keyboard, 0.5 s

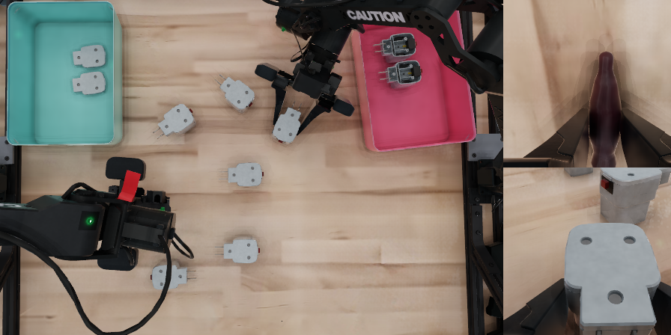R 82 675 107, -38 40 -83, -91 0 41, 42. L -204 686 -53, 0 100 0, -8 0 -100, 16. Camera 700, 2 100 4, 100 -2 0

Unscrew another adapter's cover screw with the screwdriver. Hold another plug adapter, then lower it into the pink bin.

R> x7 L> f1 z18
